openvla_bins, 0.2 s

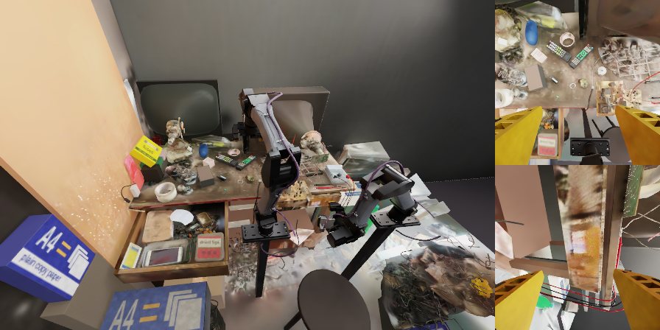R 424 251 963, -23 -34 91, 1 -94 -35, 93. L 5 -119 826, -8 36 93, 99 -4 10, 93. Camera 729, 0 -79 -62

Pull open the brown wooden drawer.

127 131 132 130 127 125 255 128 128 128 128 128 128 255
